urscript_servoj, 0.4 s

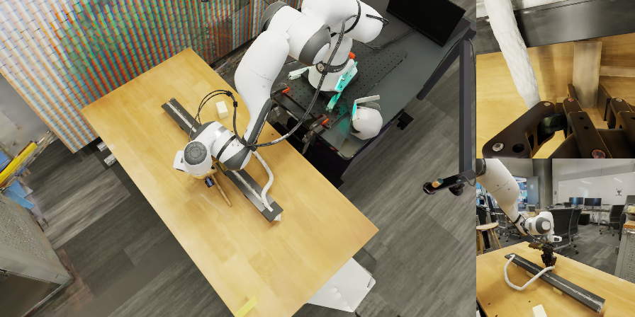R joints 6 55 -3 -83 -11 130 19, 669 -1 20, -14 -19 -97, 14 97 -20, 25. Camera 921 496 1218, -30 -35 -89, -76 65 0
servoj([0.0972, 0.9583, -0.0572, -1.4547, -0.1837, 2.2684, 0.3333])
rq_move(183)

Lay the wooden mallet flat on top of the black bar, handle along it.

servoj([0.0995, 0.9637, -0.0592, -1.4410, -0.1856, 2.2528, 0.3338])
rq_move(254)
